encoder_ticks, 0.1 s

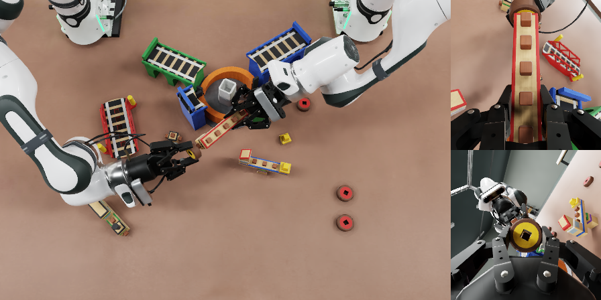R joints -14 60 40 -86 64 105 -69, 572 -81 220, -31 95 8, 38 20 -90, 52. L joints 23 42 -63 -131 22 190 -6, 478 29 222, 22 -77 -61, -67 -57 48, 32. Camera 859 22 1059, -33 -1 -94, 0 100 -1
1892,2736,2501,1069,2777,3242,1268,52,2308,2520,1326,555,2295,4208,1977,32

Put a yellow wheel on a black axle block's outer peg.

1891,2731,2500,1062,2778,3246,1272,12,2308,2520,1326,555,2295,4208,1977,0
